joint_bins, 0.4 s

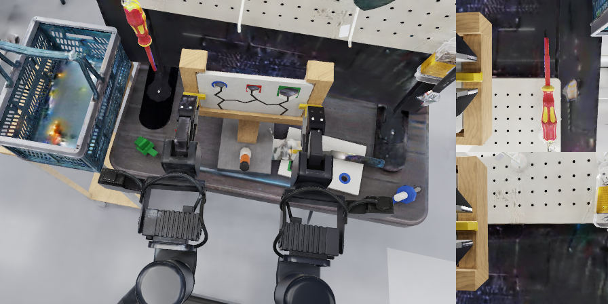R joints -3 -6 40 -95 -94 -35 -3, 528 -43 258, 100 9 -1, -1 0 -100, 31. L joints 8 10 -27 -106 92 -35 3, 506 172 256, 99 11 -1, 1 1 100, 30. Camera 231 46 857, 32 7 -94, 21 -98 0

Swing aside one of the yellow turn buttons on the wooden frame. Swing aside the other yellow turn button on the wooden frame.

116 119 144 131 115 113 131 9 122 135 120 130 134 120 128 9
